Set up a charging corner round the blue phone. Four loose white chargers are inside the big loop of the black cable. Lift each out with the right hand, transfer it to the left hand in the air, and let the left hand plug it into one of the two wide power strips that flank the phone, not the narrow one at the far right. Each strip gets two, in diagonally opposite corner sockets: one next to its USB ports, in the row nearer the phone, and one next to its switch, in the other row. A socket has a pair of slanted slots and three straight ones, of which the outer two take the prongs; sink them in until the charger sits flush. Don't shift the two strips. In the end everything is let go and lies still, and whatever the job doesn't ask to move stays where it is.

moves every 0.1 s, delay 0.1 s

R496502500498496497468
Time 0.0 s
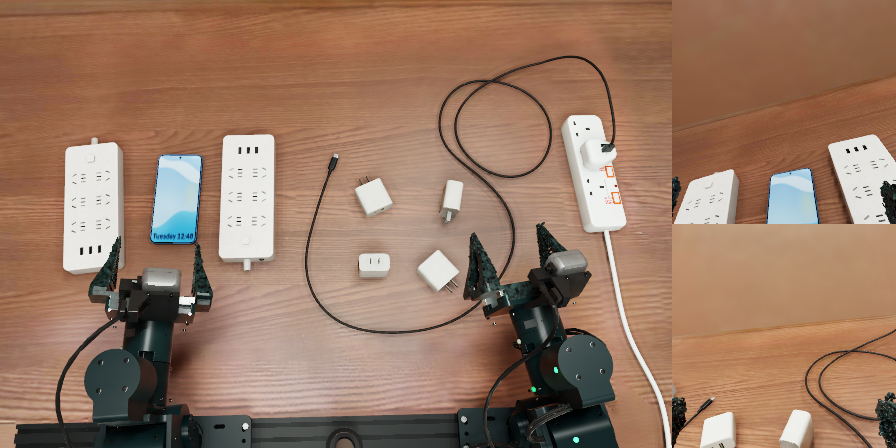C573 R557680301483503599597520516089 L445678301501504600595530498090

R492504501496491493468
R484507501493482488485
R477504500493475484500
R467496498494467480500
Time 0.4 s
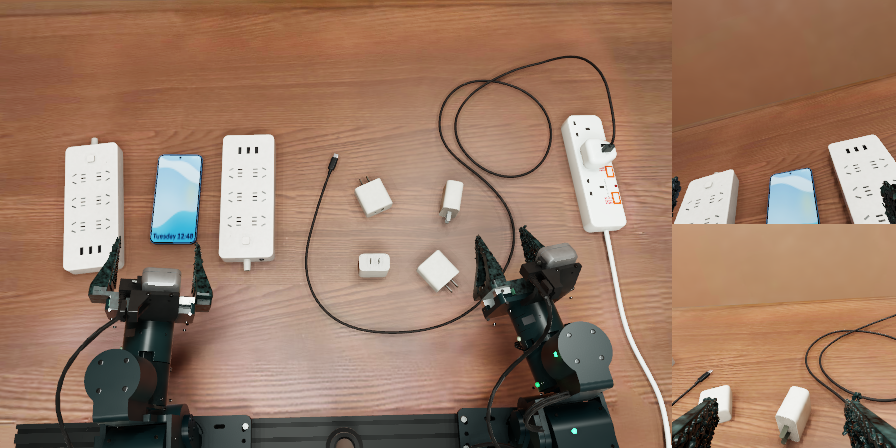C573 R556687302477515596597515521058 L445678301501504600595530498090

R461488498496461478500
R460488498496458477500
R462490499497458477500
R463489500499458477500
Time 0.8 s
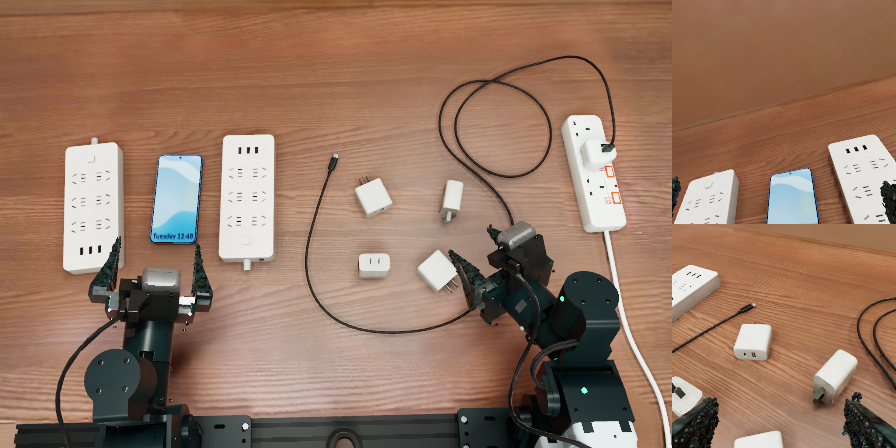C573 R547693300451540577585504552058 L445678301501504600595530498090

R465488503501458477500
R466488505501457477500
R467490507502458478500
R469492509502459479500
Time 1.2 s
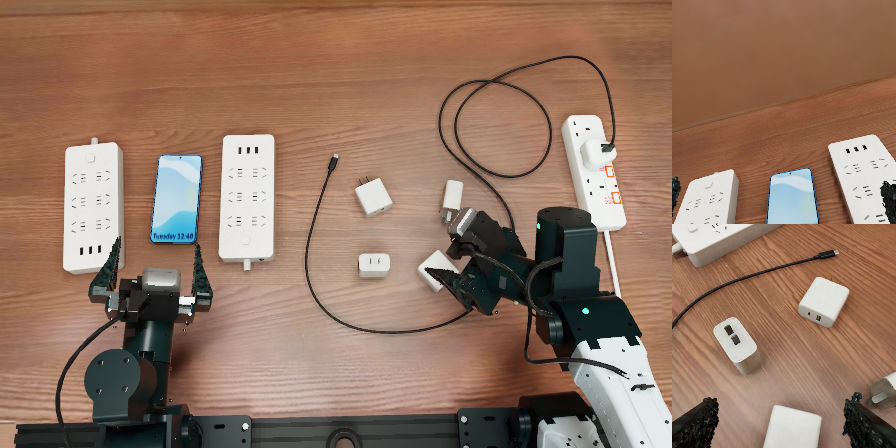C573 R538697298437565543557501582058 L445678301501504600595530498090

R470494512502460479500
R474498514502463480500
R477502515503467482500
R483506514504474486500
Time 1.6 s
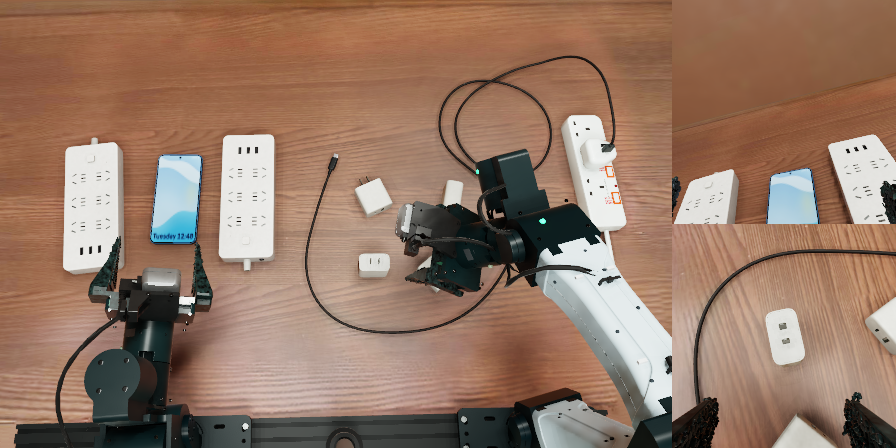C573 R529699297442581508519504598058 L445678301501504600595530498090

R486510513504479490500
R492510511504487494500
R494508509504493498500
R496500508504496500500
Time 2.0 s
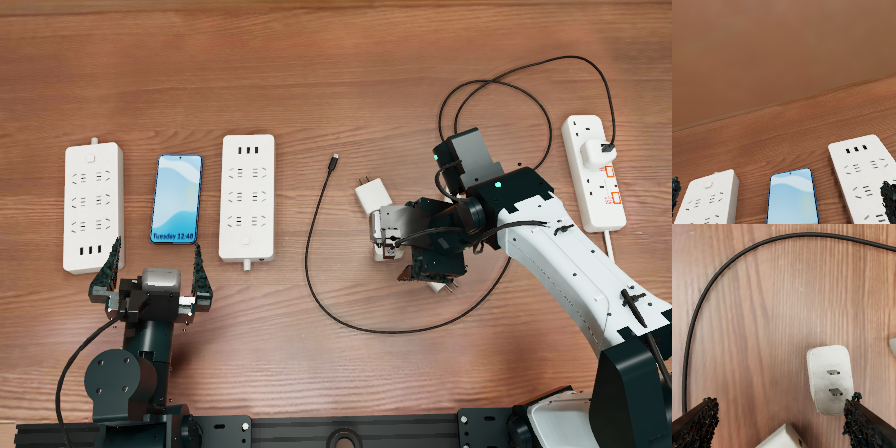C573 R526705298451587496500504600058 L445678301501504600595530498090

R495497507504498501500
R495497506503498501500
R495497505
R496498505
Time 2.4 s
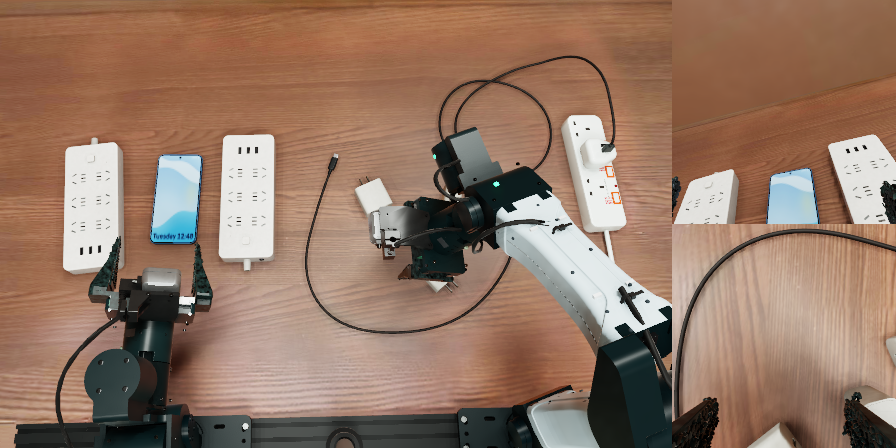C573 R526705299452587497498502600058 L445678301501504600595530498090

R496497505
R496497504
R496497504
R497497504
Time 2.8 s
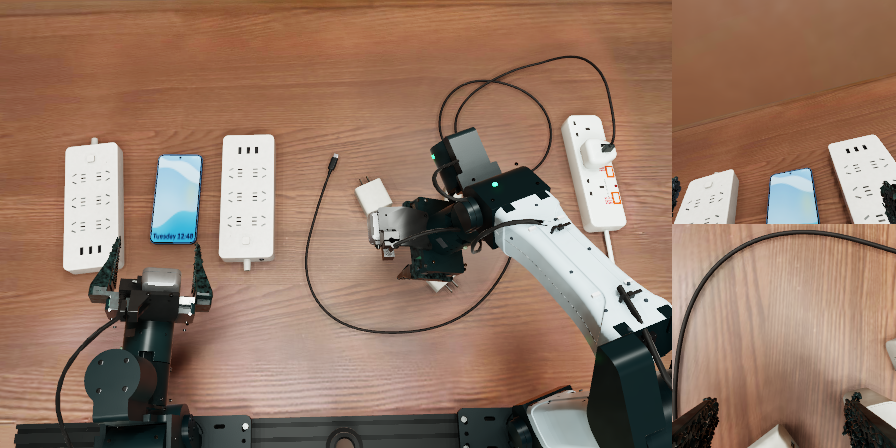C573 R525705299452587497497502600058 L445678301501504600595530498090

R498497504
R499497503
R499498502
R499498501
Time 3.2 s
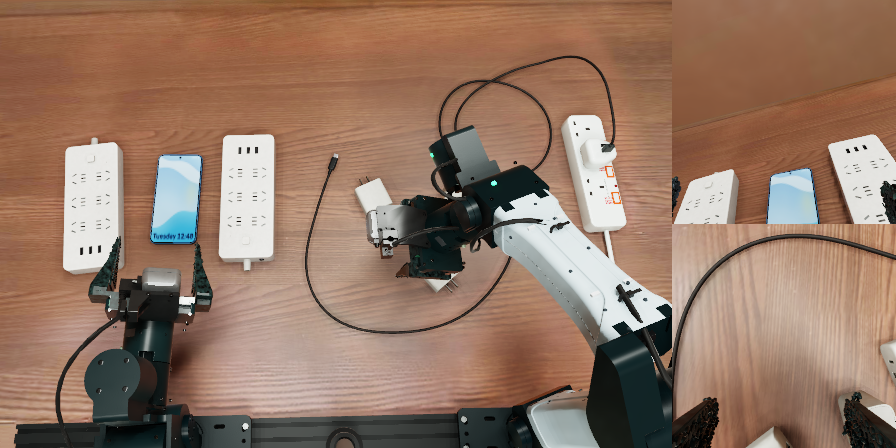C573 R525705300451587498497501600058 L445678301501504600595530498090

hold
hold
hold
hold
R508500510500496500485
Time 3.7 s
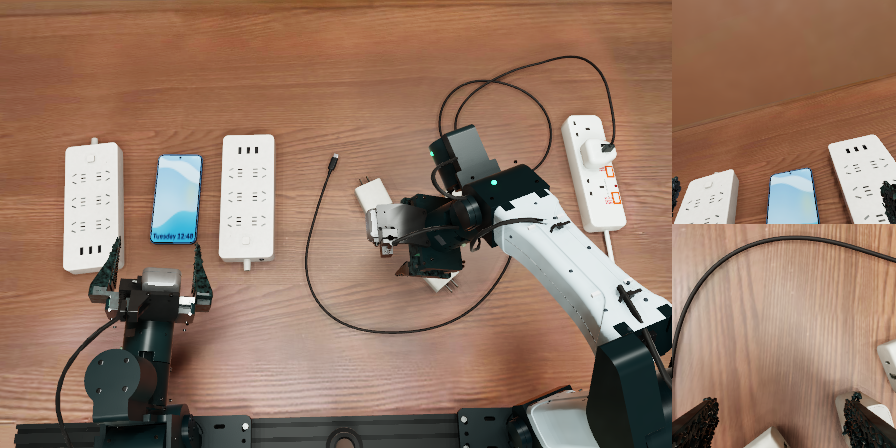C573 R525705300451587498497500600058 L445678301501504600595530498090

R515501520500492500485
R526502533500487500493
R533503541501483501500
R530502538502482502500
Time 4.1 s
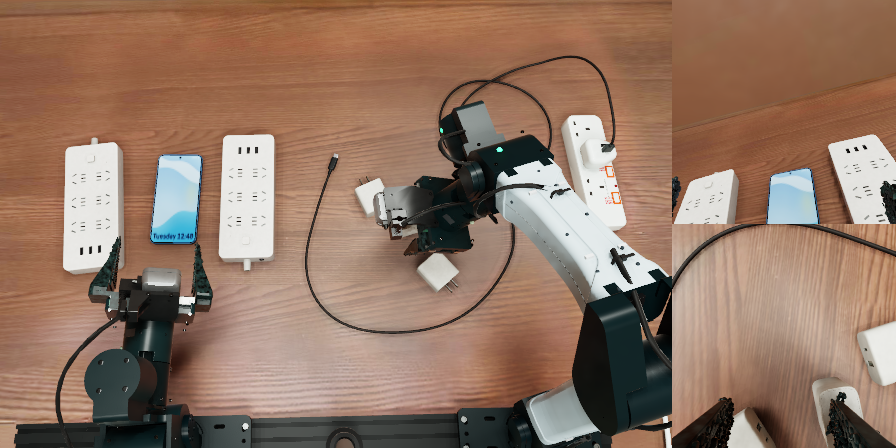C573 R530705308452588493490503599043 L445678301501504600595530498090

R526502532503482502500
R518501521503486502500
R513501515503490502500
R509501505501494501500
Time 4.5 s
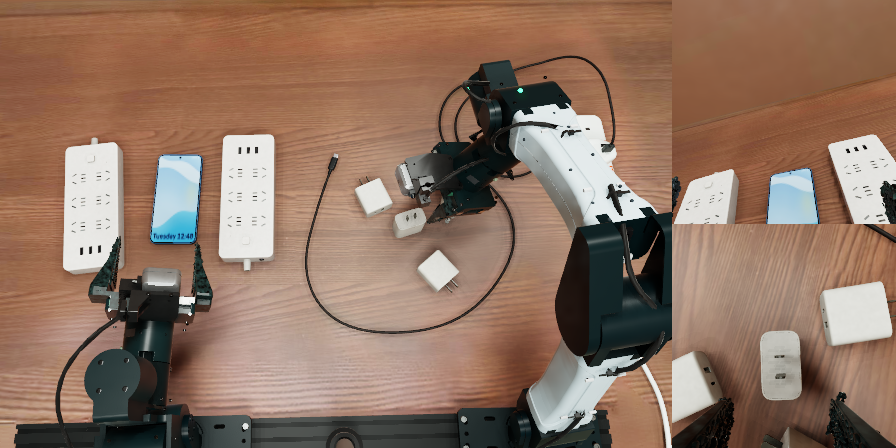C573 R537705319453587487475501597043 L445678301501504600595530498090

R506501501500497501500
R505502498
R505502498
R505502498
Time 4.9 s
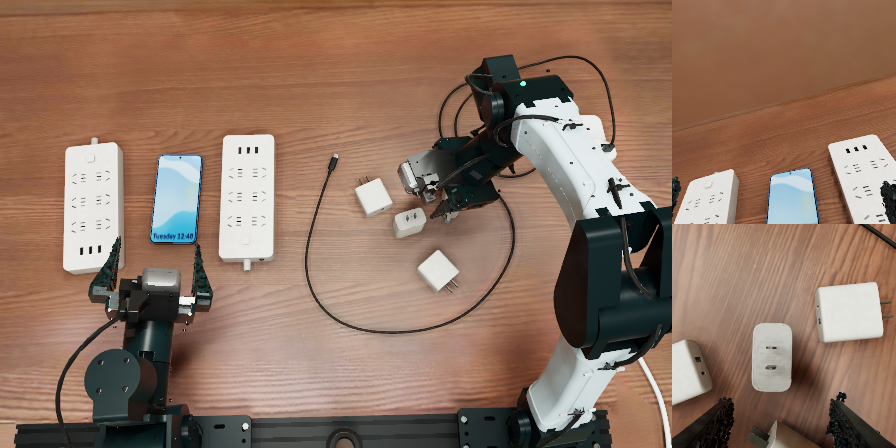C573 R537705320453587487470499596043 L445678301501504600595530498090

R505502498
R504502498
R502501498
hold
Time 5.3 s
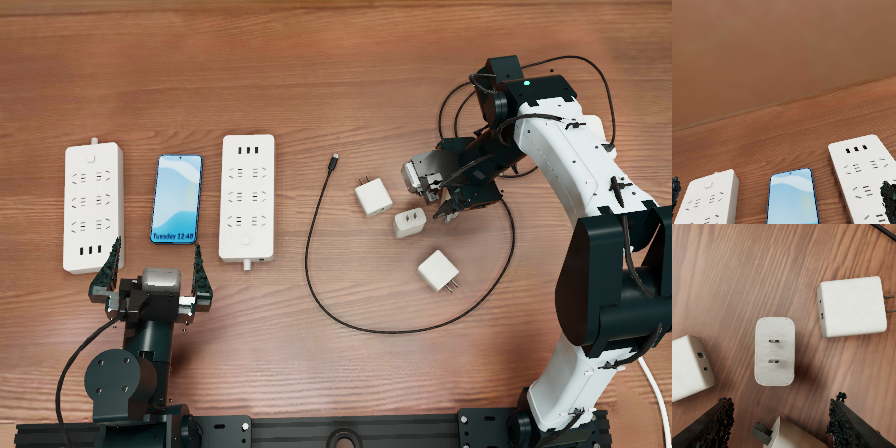C573 R539705320453587486471500596043 L445678301501504600595530498090

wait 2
R498510497499500500506
R496520495500501500506
R491529491
R487533487497501499500
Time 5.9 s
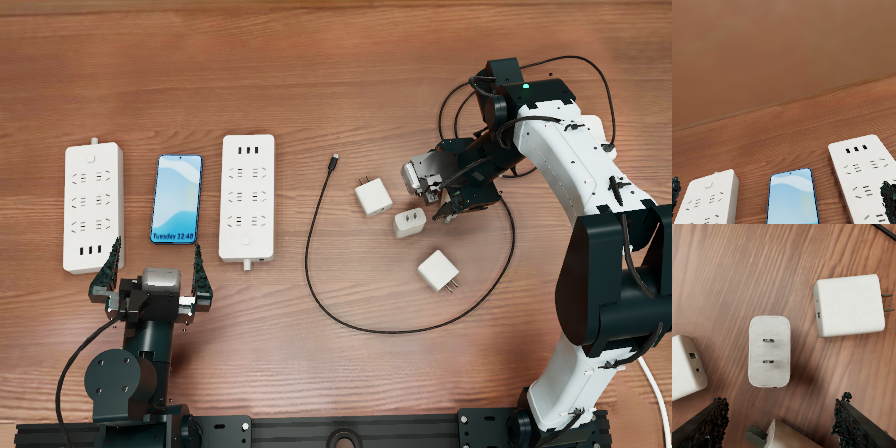C573 R538708320452587488471497596048 L445678301501504600595530498090

R486530487496501499500
R484528487495501499500
R487524488496501499500
R489520489496501499500
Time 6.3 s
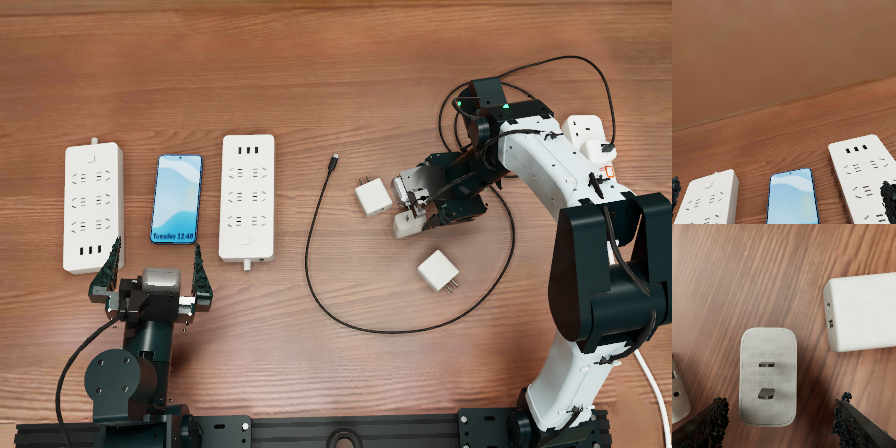C573 R535717319452587488471498596048 L445678301501504600595530498090

R491515489496501499500
R492512490497501499500
R494509491
R495507491
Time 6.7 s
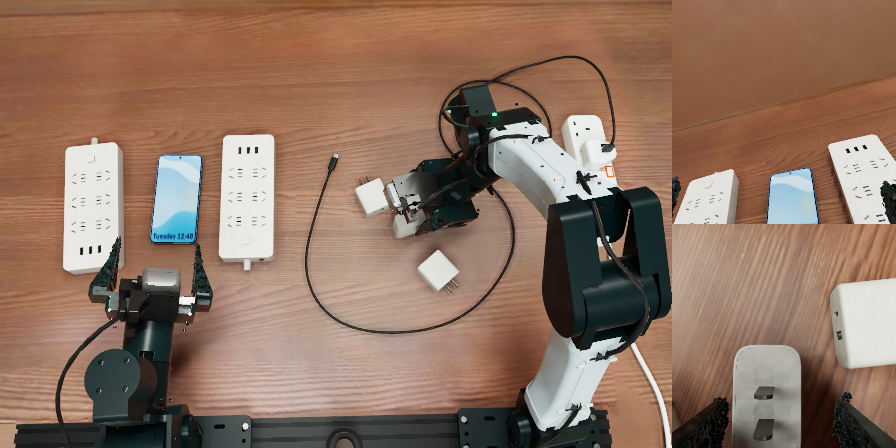C573 R534720318452587487472499596048 L445678301501504600595530498090

R496506492
R496506493
R496506493
R496506493
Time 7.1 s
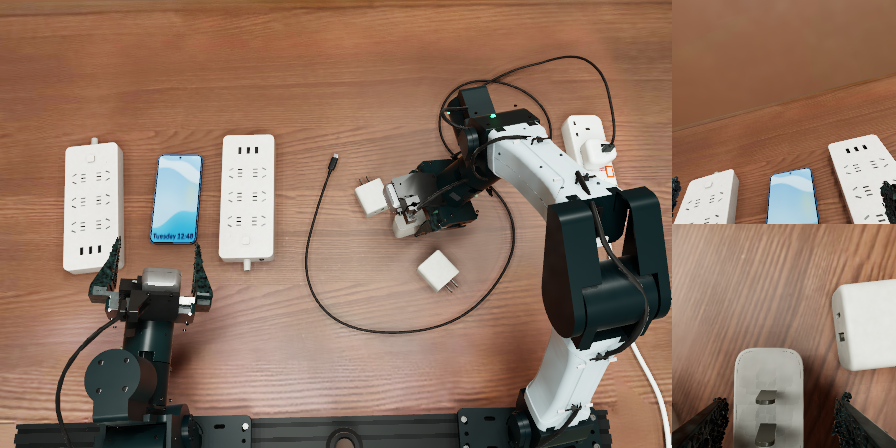C573 R533720318452587487472499596048 L445678301501504600595530498090

R497505493
R499503496
hold
hold
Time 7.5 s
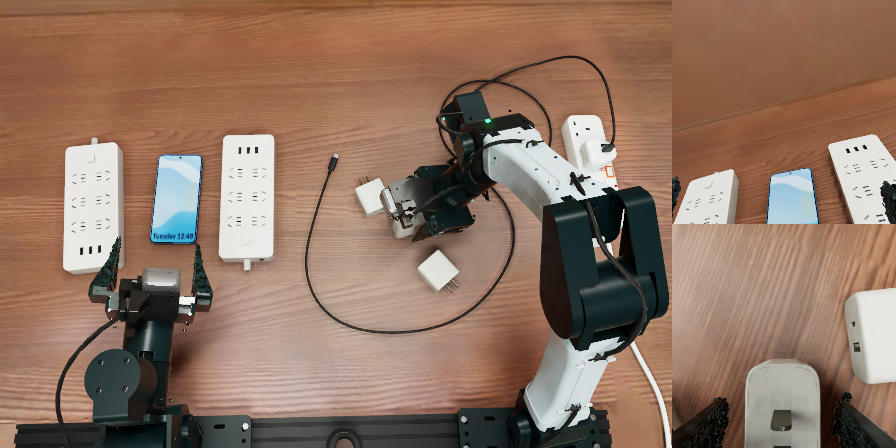C573 R532722316453587485472501596048 L445678301501504600595530498090

hold
R500500500500500500460
R500500500500500500460
R500500500500500500473
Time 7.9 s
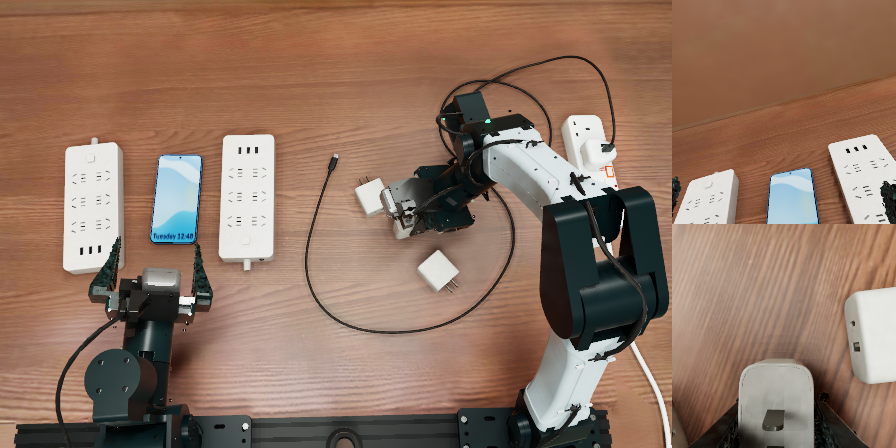C573 R532722316453587486472501596027 L445678301501504600595530498090

R500500500500500500473
R500500500500500500473
R500486501 L505500502498503496484
R500472502 L511499505497507493484
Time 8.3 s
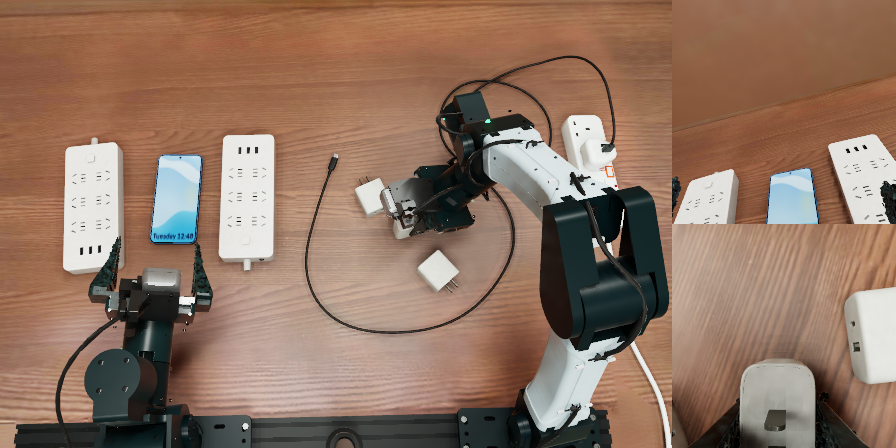C573 R532722316453587485472501596027 L445679301501505600595530497086

R495452506498507501490 L520496508495512486492
R490433516499514503490 L526489509496516482500
R481432521494528506490 L532483510495520477500
R474437522488539508490 L536477511496522474500
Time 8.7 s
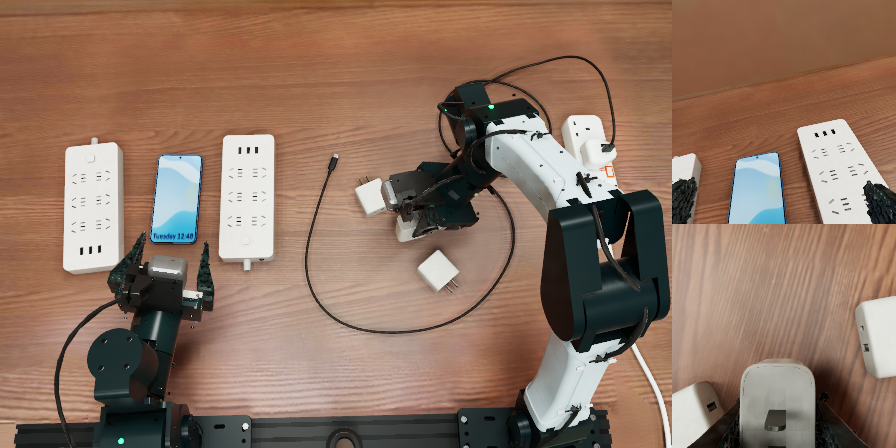C573 R532713314453586480480512597027 L451684304513515598597517485075

R471449519479546509490 L538476512495523473500
R470455515472549510490 L538478511494523472500
R470457515468550510490 L538478511493524472500
R470458515465549511490 L539478511493524472500
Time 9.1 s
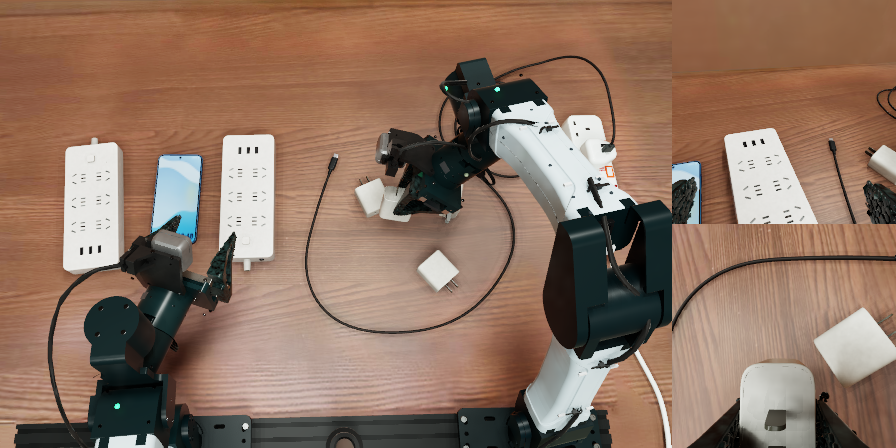C573 R525702319441579485521533592027 L462682308537518591593490464075

R470457515461547511490 L539478511492524472500
R471457515459545512490 L538480510491524472500
R472458514457542512490 L538480509491524473500
R473461513454540512490 L538482508490524474500
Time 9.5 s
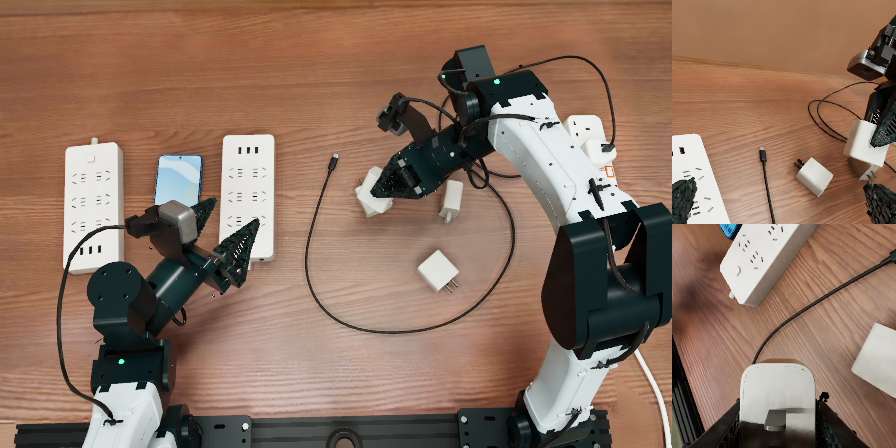C573 R517694321429569487554565553027 L472681312559513580577463448075

R474461513451537511490 L536483508490522477505
R475460512449535511490 L534484508490521478505
R478460510452530510490 L532485509492518481500
R480461509454526510490 L530488509491516483500
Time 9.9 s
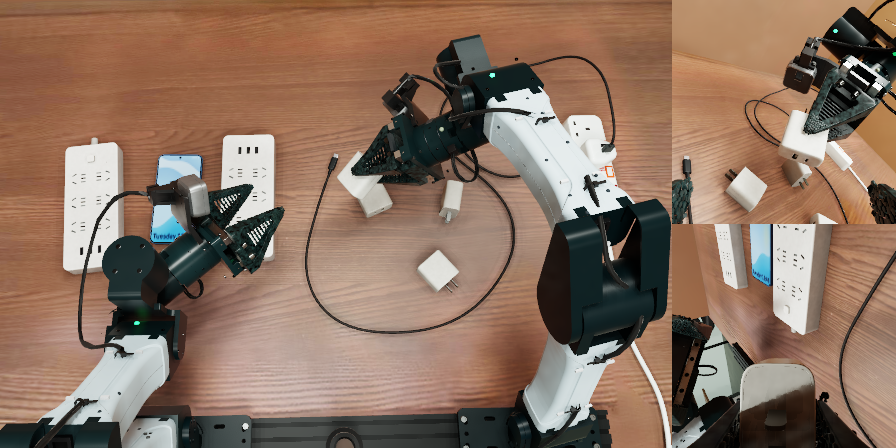C573 R510686324419557485558581494027 L483678315576503565555443438078

R484465508462520509490 L528489511493512487500
R487469508467516508490 L526489513495508491500
R490473507476511506490 L520488512498505494500
R492476507484507506490 L514487511500502496500
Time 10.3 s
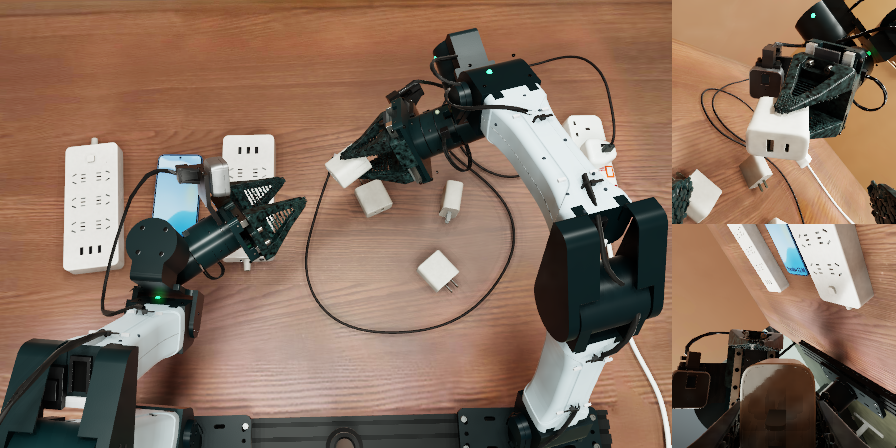C573 R506680326413546483548573451027 L492678317584499555539432438078

R494480506493504505490 L507487509502500497500
R495483505498502504490 L504488508503499498500
R496485505501501503490 L503489507503499499500
R497485504502500503490 L503489507503500499500
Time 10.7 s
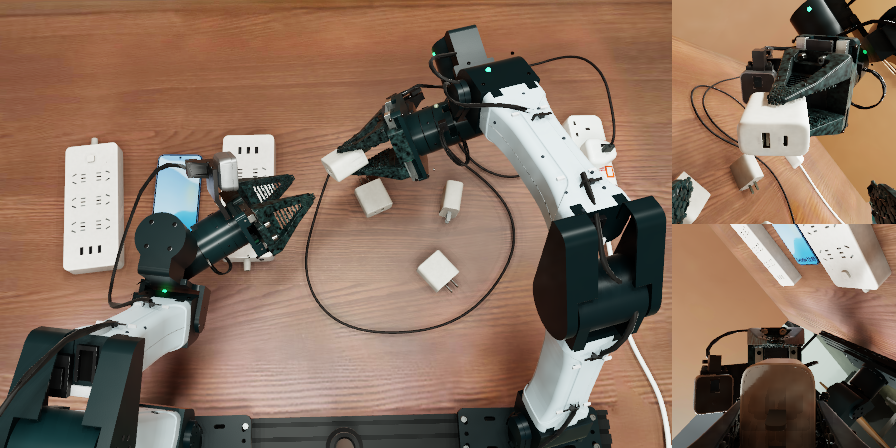C573 R505679326411542482544566439027 L494678318584498554537430439078

R498485505503500503490 L502489507503500499500
R498487504504499503490 L502489506503500499500
R499492502502499502490 L502492504
R500496501 L501496503
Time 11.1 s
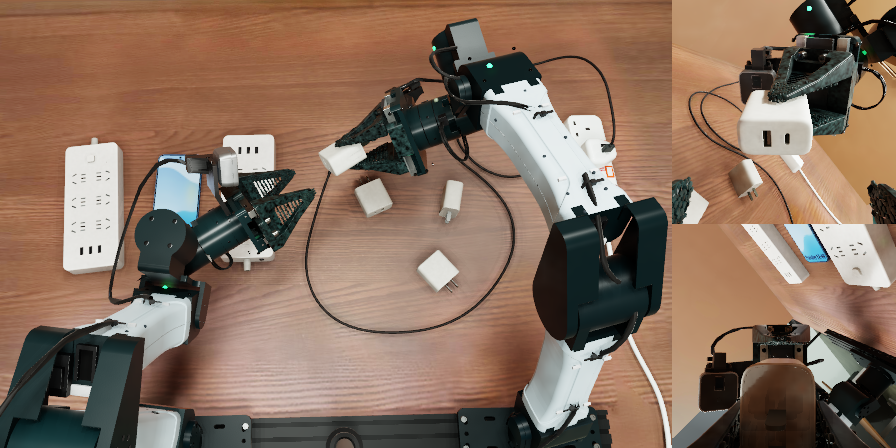C573 R504676327410541483542568440027 L494676319584496553537431437078

L501497502
hold
hold
hold
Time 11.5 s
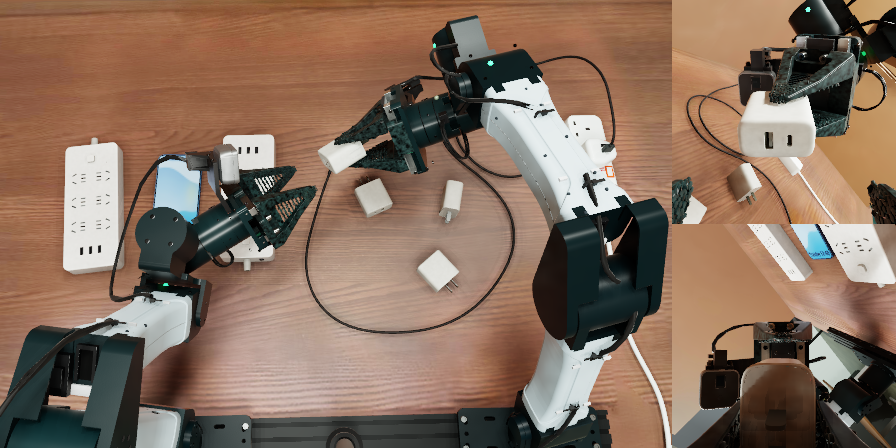C573 R504675327410540483542569441027 L494675320584496554537432437078

hold
hold
hold
L507500508500500498500
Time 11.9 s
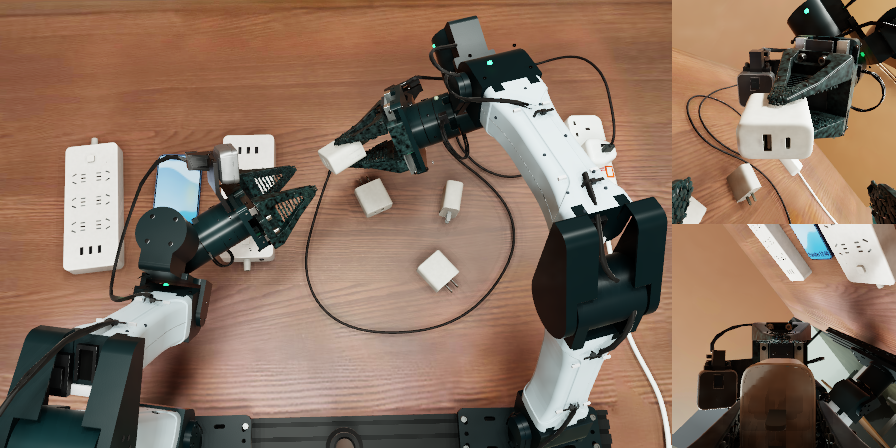C573 R504675327410540483542569441027 L494675320584496554537432437078

L515500515499500497500
L521500519498500497500
L523499519
L519497516
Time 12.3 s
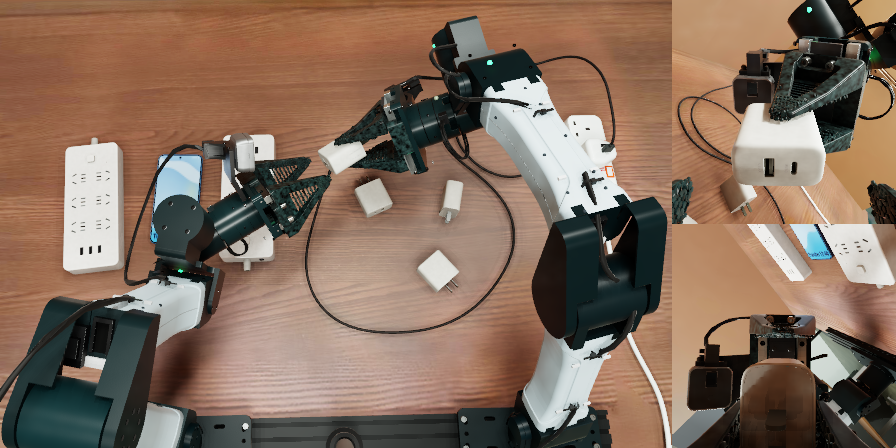C573 R504675327410540483542569441027 L500675324585495552534430437078

L514499513
L506501508
L501502505
L499503503
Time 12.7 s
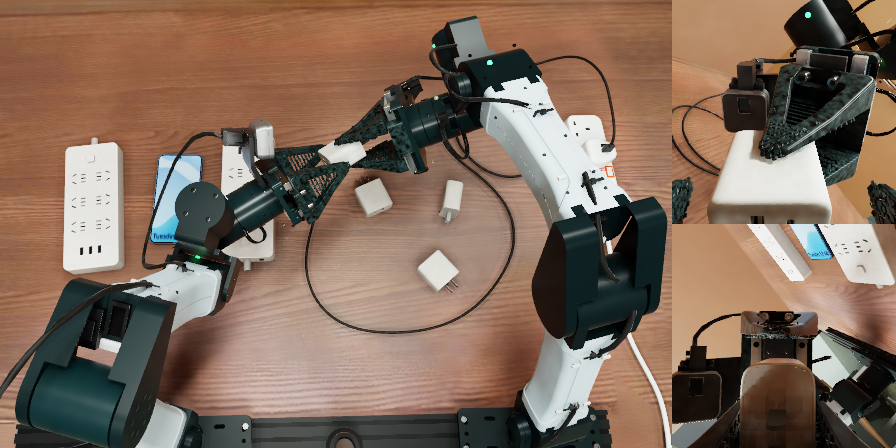C573 R504675327410540483542569441027 L505674327585493553534430437078

L499503502
L499503501
L499502501
hold
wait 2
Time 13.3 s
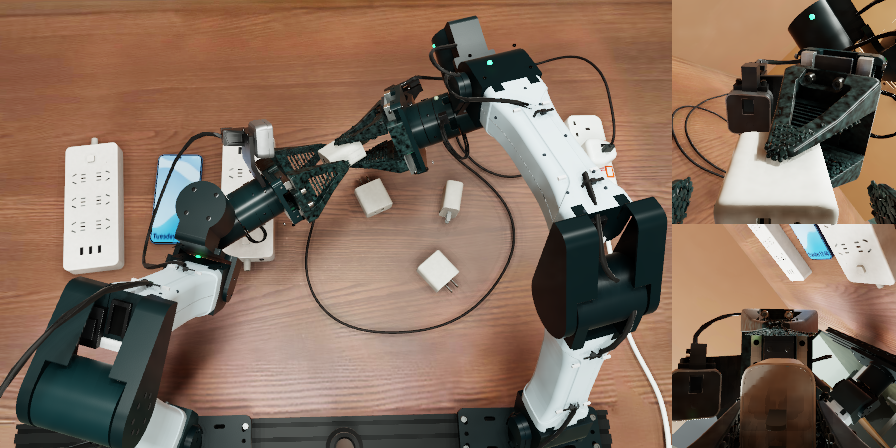C573 R504675327410540483542569441027 L505674328584494553534430437078

hold
hold
L500500500500500500460
L500500500500500500460
L500500500500500500460
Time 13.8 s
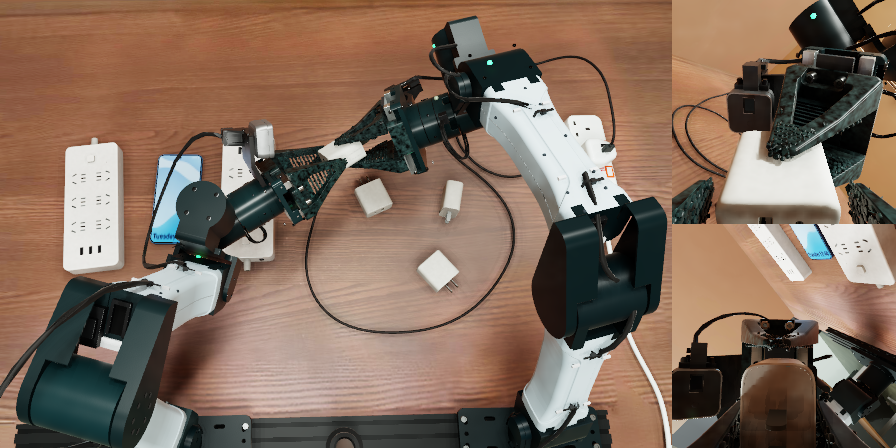C573 R504675327410540483542569441027 L505674328584494553534430438053

L500500500500500500460
L500500500500500500460
L500500500500500500460
R500500500500501500529
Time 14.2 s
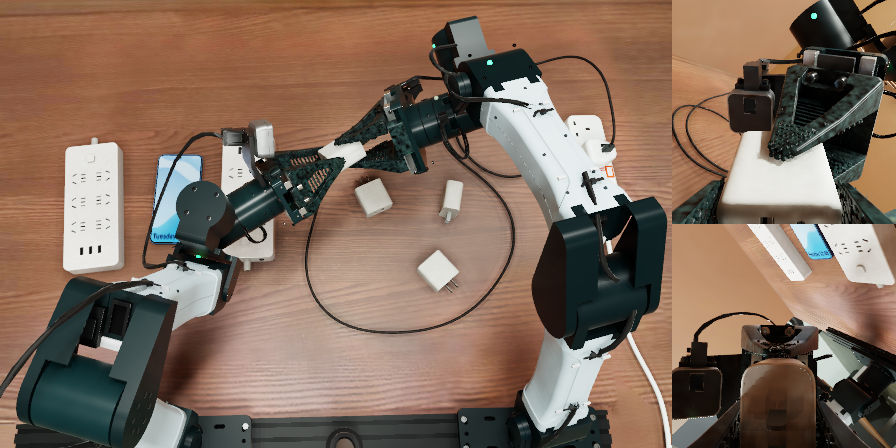C573 R504675327410540482542569441027 L505674328584494553535430438047

R500500500500501500529
R500500499500500500522
R500501498
hold
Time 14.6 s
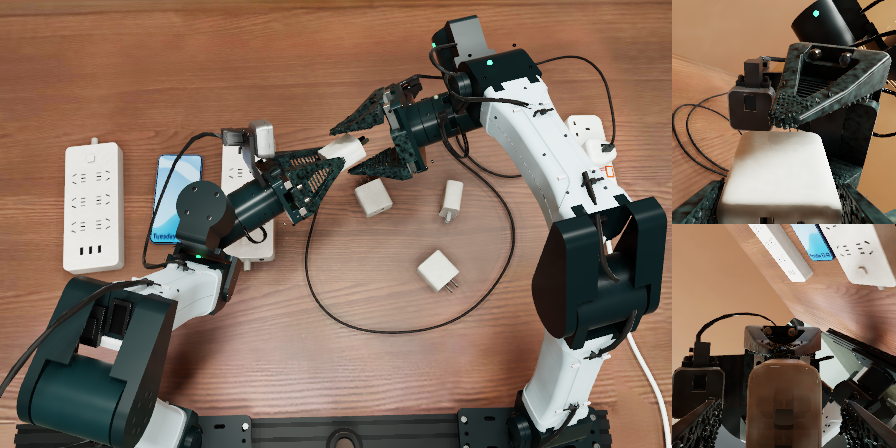C573 R504675328410540483542569441054 L505675328584494553535430438047

hold
R506499500 L488500493
R511497501 L476501486500499500490
R517494504502500499500 L461505484491493500490
R523491511506500500500 L451506483484488500490
R522502512511495494500 L449503488480484500490
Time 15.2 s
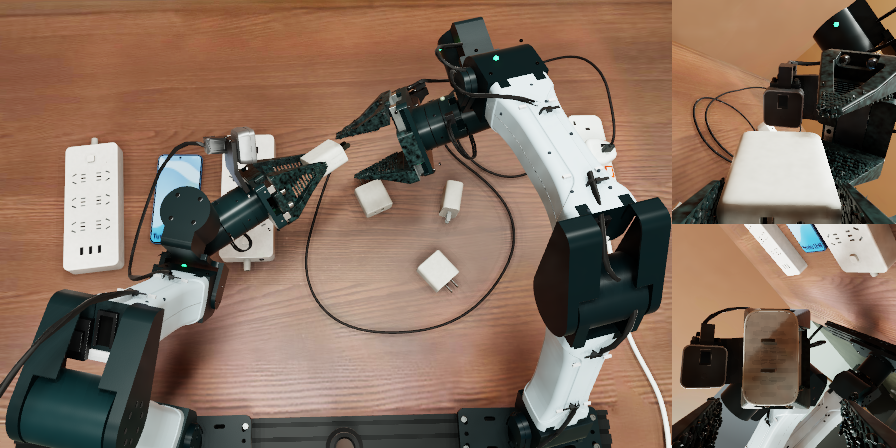C573 R507673326410540481543566438054 L497678327581500559539425446047

R517514510515490488500 L451503492480482500490
R509527507519485484500 L453505496479480500490
R505533505520482481500 L453507499479479501490
R503536503520481479523 L451504503479477501490
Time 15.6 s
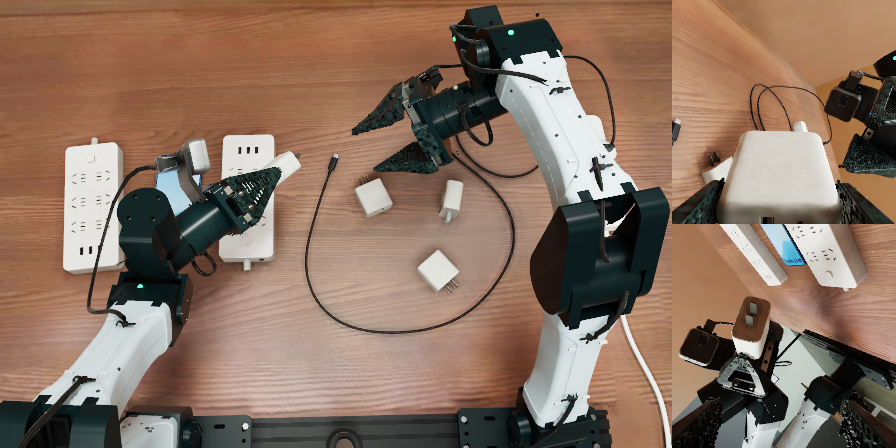C573 R512675328417551479554566447054 L481683324568522570548414481047

R500536501519480477523 L450496508480476502490
R501535501518480477510 L446492511480474502490
R503534503517480477500 L442494512478473503490
R505534505517480477500 L439497511476472504490
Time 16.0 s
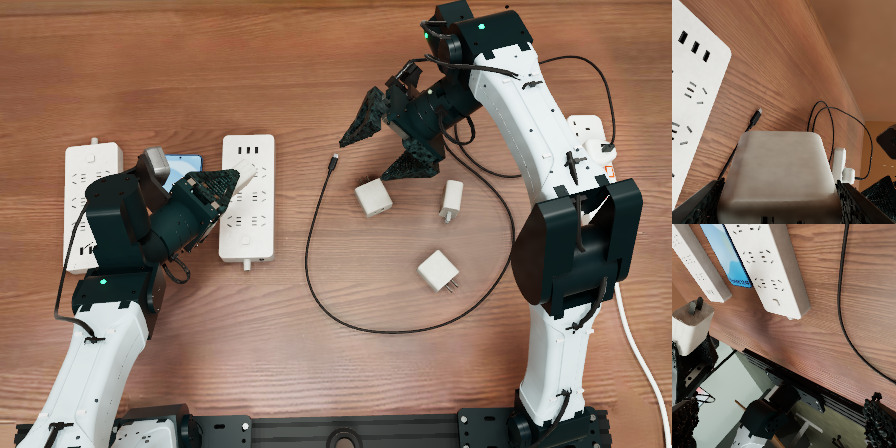C573 R511684328433570475574560470077 L465689324549549572549416524047

R506533506517480476500 L438500512474471504490
R507530507516479476500 L437506512472471504490
R508528508516479476500 L437509510471470504490
R510526510516478476500 L436510509470470504490
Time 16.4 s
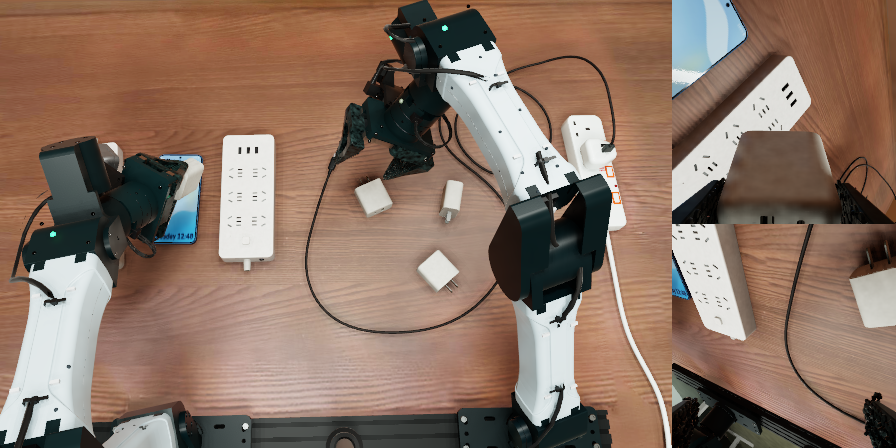C573 R511693329455586476589545494077 L446692326527576560539435565047

R511524511516478476500 L435510508470470505490
R510522513516478476500 L434511509470470505490
R510520514516478476500 L434512507470470506490
R510519514514479477500 L439513507473472506490
